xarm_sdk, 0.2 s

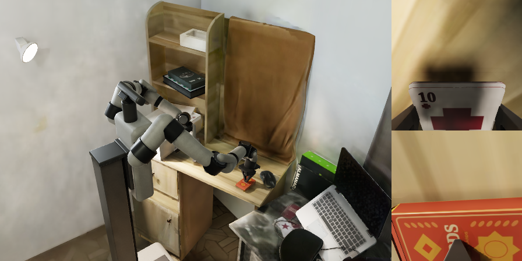R 493 -220 29, -17 0 -99, 98 7 -17, 0. L 396 74 37, 24 -19 -95, 60 80 -1, 55. Camera -560 -1251 1335, 48 67 -56, 82 -58 0
right.set_servo_cartesian([492.8, -220.2, 28.6, -170.1, -0.7, 94.1])
right.set_gripper_position(0)
left.set_servo_cartesian([396.1, 74.2, 36.9, -179.4, 17.5, 143.1])
left.set_gripper_position(515)

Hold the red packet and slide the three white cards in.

right.set_servo_cartesian([483.7, -188.6, 24.4, -166.0, -1.3, 88.0])
left.set_servo_cartesian([388.2, 44.4, 61.5, -179.7, 18.0, 150.2])
left.set_gripper_position(459)
